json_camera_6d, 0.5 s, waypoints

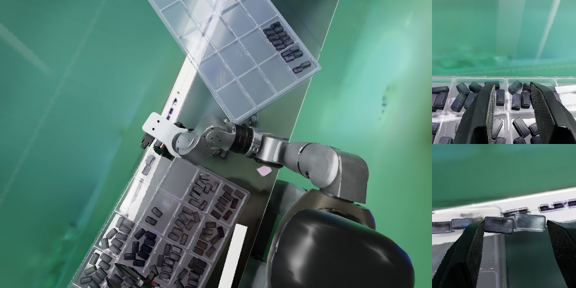R -134 -14 837, -54 -13 83, 51 -84 19, 53. L -218 276 717, -81 -42 40, 51 -85 14, 29. Camera 881, 0 -22 -98
{"right": {"position": [-0.134, -0.014, 0.837], "rotation": [-0.673, -0.529, -0.517, 0.510, -0.838, 0.194], "gripper": 0.053}, "left": {"position": [-0.218, 0.276, 0.717], "rotation": [-0.283, -0.320, -0.904, 0.506, -0.850, 0.143], "gripper": 0.029}}

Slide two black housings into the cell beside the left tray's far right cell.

{"right": {"position": [-0.178, 0.058, 0.823], "rotation": [-0.701, -0.472, -0.535, 0.426, -0.878, 0.217], "gripper": 0.046}, "left": {"position": [-0.219, 0.276, 0.718], "rotation": [-0.282, -0.320, -0.904, 0.506, -0.850, 0.143], "gripper": 0.028}}
